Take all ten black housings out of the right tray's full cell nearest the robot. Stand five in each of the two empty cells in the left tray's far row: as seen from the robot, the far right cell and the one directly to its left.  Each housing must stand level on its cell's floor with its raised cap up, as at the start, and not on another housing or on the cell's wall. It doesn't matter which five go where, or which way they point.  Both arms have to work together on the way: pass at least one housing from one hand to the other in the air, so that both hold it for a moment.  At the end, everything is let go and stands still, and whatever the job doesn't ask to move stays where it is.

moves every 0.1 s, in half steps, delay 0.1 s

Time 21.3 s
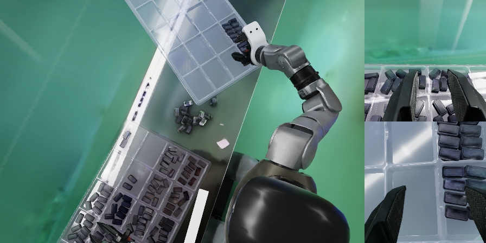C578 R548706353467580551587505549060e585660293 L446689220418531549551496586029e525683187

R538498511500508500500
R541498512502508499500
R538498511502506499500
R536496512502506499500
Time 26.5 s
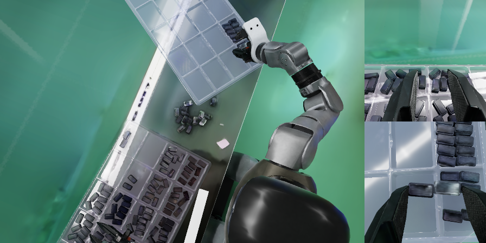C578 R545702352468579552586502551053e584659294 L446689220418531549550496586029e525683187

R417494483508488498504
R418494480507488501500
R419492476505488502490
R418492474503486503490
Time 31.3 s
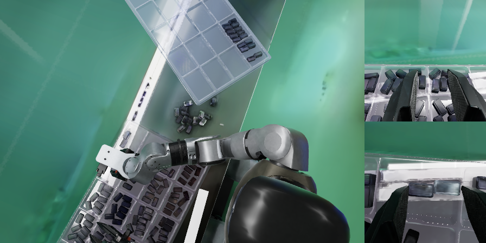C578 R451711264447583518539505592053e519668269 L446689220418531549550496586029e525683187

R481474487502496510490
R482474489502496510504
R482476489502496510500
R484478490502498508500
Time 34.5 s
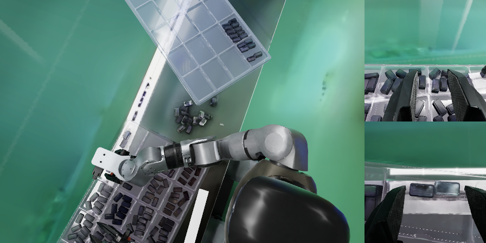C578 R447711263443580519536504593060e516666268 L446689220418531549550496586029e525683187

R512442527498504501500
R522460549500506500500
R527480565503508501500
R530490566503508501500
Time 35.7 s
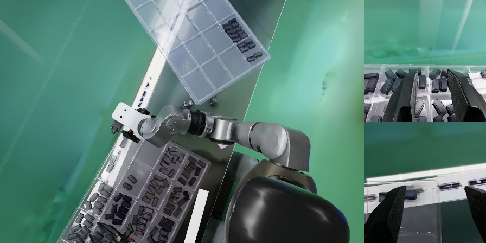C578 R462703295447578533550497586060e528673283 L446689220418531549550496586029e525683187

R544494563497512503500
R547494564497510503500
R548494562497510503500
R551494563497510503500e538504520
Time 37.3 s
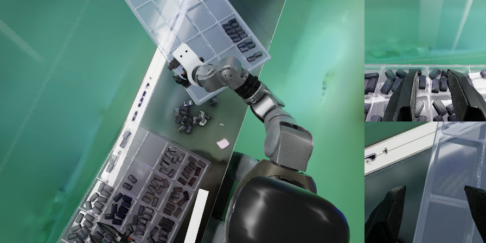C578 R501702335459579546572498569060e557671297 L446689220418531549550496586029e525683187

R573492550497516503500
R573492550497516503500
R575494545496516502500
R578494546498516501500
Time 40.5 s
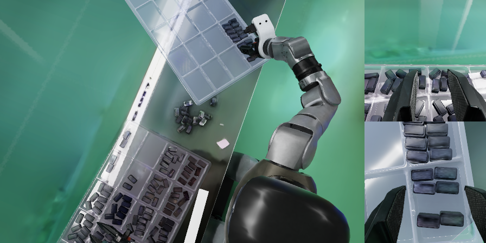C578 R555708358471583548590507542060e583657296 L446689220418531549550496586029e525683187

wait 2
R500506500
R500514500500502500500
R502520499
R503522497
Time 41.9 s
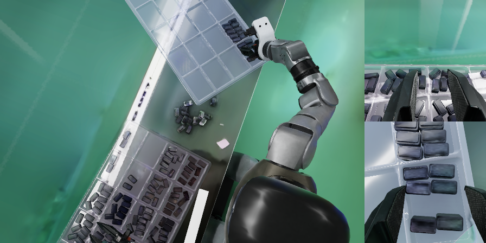C578 R556711358473582550591506541060e582659296 L446689220418531549550496586029e525683187

R500506496
R501504497
hold
hold
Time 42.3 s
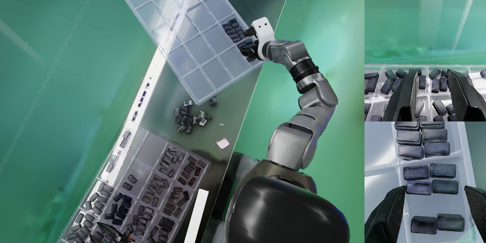C578 R556712358472582550591506541060e582659296 L446689220418531549550496586029e525683187

hold
hold
hold
R499502498497500499486
R500500500497500499486
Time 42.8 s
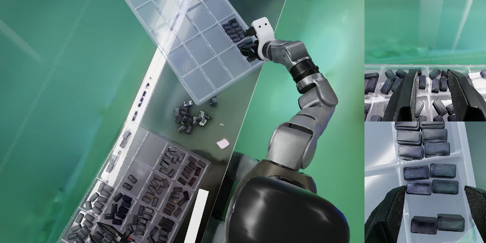C578 R556712358472582549591506541057e582659296 L446689220418531549550496586029e525683187

R502500499499502498492
R500500500500502500493
R498488501500500500493
R498480501500500500493
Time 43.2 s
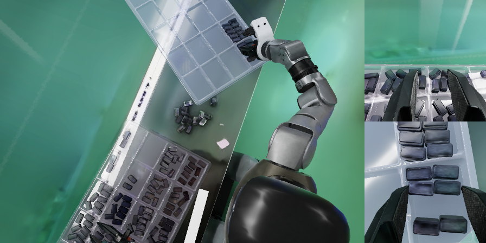C578 R555712358472583549591506541053e582659296 L446689220418531549550496586029e525683187

R496454500
R489426505
R461428502506496504490
R436448494508492503490
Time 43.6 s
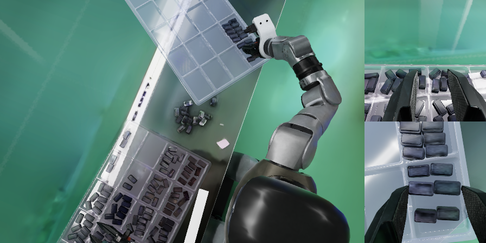C578 R555706357475584548591504541053e583657297 L446689220418531549550496586029e525683187

R420470488508488503504
R415482486510486502500
R417490483509488500500
R416494479508488498490
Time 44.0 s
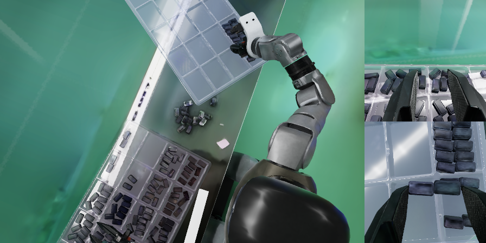C578 R542702354472582549588502547053e579659298 L446689220418531549550496586029e525683187

R417492476506488499490
R419492476506488499504
R421494470505486502500
R421492470503486503500
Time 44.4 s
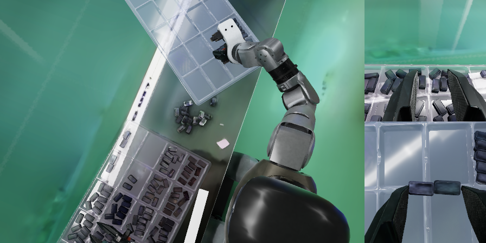C578 R530702351470582550585499552053e573664299 L446689220418531549550496586029e525683187

R422490468504486505500
R421488466504486505500
R420490460503486503500
R419488462504486505500
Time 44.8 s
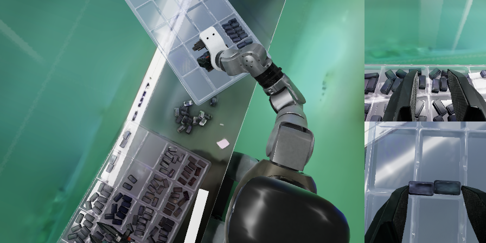C578 R515702344466581548580499559053e565668299 L446689220418531549550496586029e525683187

R422488459504486505500
R425490457504486505500
R424488453502486504500
R425488451502486504500
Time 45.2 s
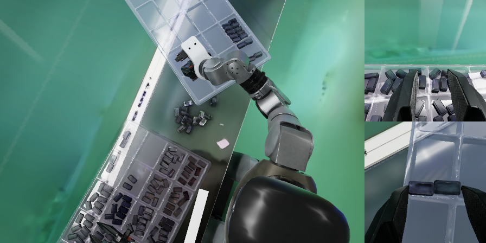C578 R503702337462580546576499565053e557671298 L446689220418531549550496586029e525683187

R428488447502486504500
R430492444502486504500
R430488444502486504500
R430486444502486504500
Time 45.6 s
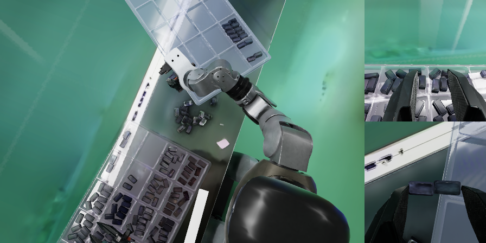C578 R493702329459580543572499570053e550672296 L446689220418531549550496586029e525683187

R432488443502488504500
R434492438502486504500
R437490439502488504500
R440488440503488503500
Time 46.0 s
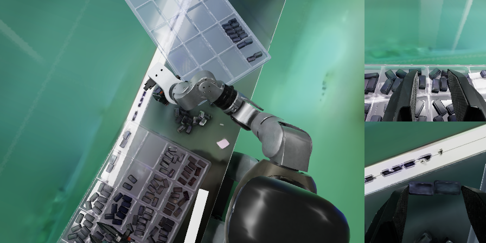C578 R483702318456581539566499575053e543674292 L446689220418531549550496586029e525683187

R442490436502488504500
R443490434502488504500
R445488433502488504500
R444488431502488504500
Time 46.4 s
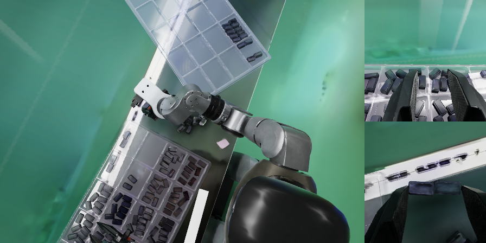C578 R475703307454581536561499580053e536675287 L446689220418531549550496586029e525683187

R448490429501488502500
R449490427502488504490
R451490426502488504504
R453492425502488504500
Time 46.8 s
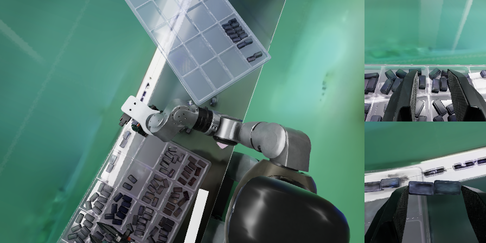C578 R467704295453582532555500583053e530674282 L446689220418531549550496586029e525683187

R454492424500488504500
R456494423500488504500
R459496420498488505500
R461498419496488506500
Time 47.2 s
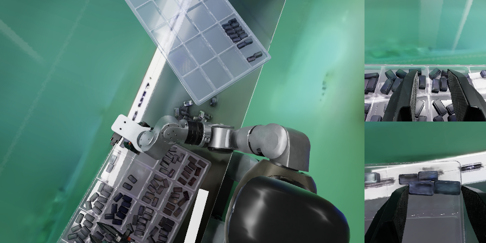C578 R461706281452583528550500587053e526673276 L446689220418531549550496586029e525683187

R471492447498490505500
R473490451499492507500
R472490449499492507500
R471492445497492508500
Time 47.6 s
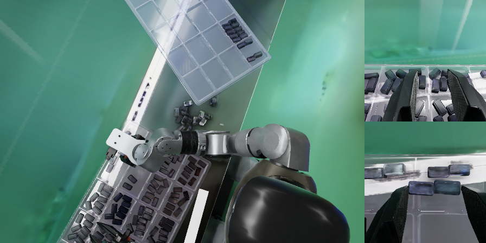C578 R459708272452584524547502588053e524672272 L446689220418531549550496586029e525683187

R475486461499492507500
R478486466499494507500
R478484466499494507500
R477486464499494507500
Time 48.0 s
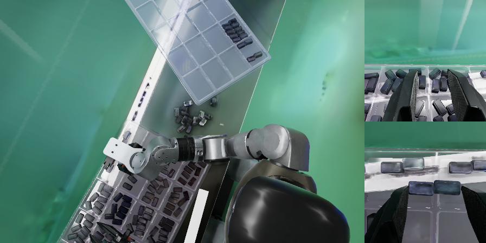C578 R457709268451585522545503589053e522672270 L446689220418531549550496586029e525683187

R480484470499494507500
R480484472499494507500
R480482472500494509500
R480482470500494509500
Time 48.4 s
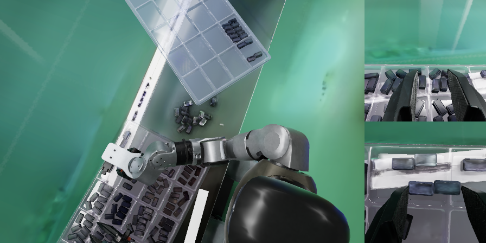C578 R457710264452585520544503590053e521671268 L446689220418531549550496586029e525683187

R478482471500494509500
R481480478500494509500
R484480483500496509500
R484478485500496509500
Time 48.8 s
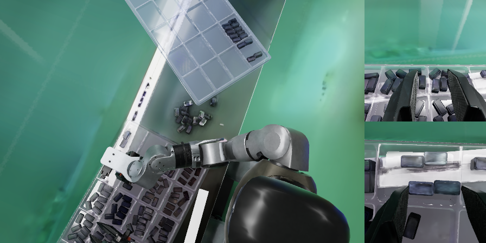C578 R456711262451585519542504591053e521670267 L446689220418531549550496586029e525683187

R483478488500496509500
R485478487501496506500
R485478487501496506500
R490484492501498506500
R492490493
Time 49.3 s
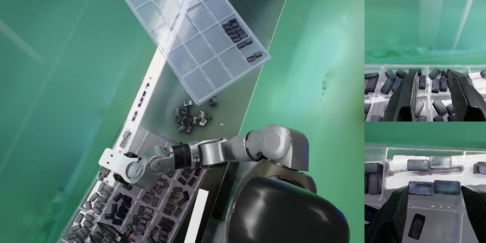C578 R454709261449584519541504591053e520670267 L446689220418531549550496586029e525683187

R494492496
hold
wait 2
R496506502
R493514503500498500500
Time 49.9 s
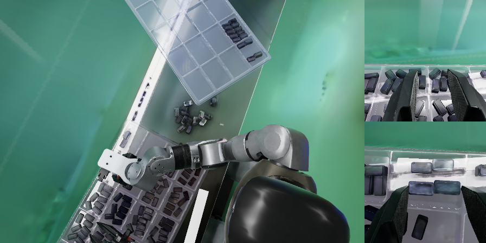C578 R454708261448583519541505591053e520670267 L446689220418531549550496586029e525683187

R492518506
R495518509
R498518505
R498512505
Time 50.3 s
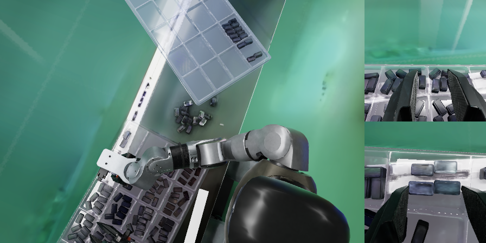C578 R453710261448583518540506592053e519669267 L446689220418531549550496586029e525683187

R498514505
R498516505
R501512506
R500506504
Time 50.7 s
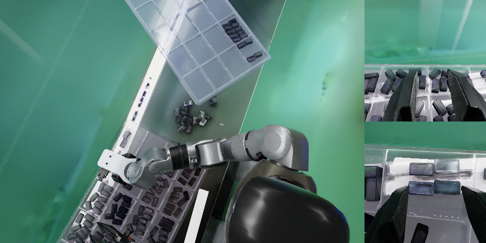C578 R452713261448583518540506592053e519669267 L446689220418531549550496586029e525683187

R500502504
R500502504
R500502504
R500502504
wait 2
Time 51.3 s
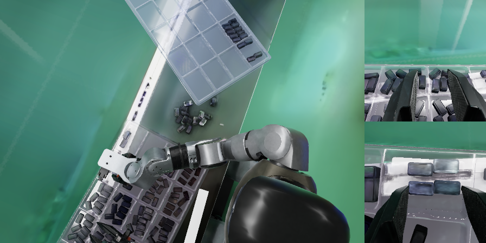C578 R452713261448583518540505591053e519669267 L446689220418531549550496586029e525683187

hold
hold
R500500500500500500514
R500500500500500500507
hold
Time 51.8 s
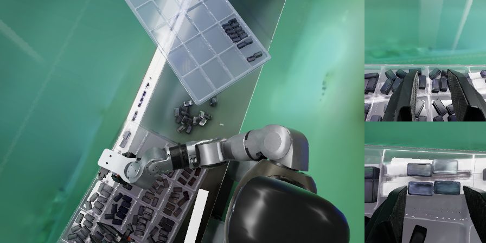C578 R452713261448583518540505591059e519669267 L446689220418531549550496586029e525683187

hold
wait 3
R500492500
R500482500
R501456502
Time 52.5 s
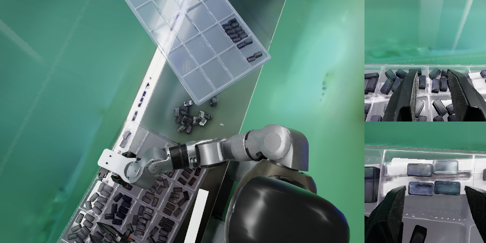C578 R452713261448583518540505592060e519669267 L446689220418531549550496586029e525683187

R502432504
R509440529500510500500
R517458552503522501500
R523482569503528503500
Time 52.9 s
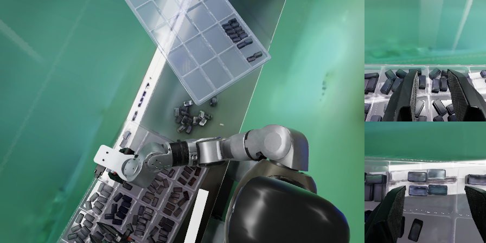C578 R453703265448582522543503590060e519669268 L446689220418531549550496586029e525683187

R524496577503532503500
R525500579505532502500
R525500579505532502500
R529500579505532502500
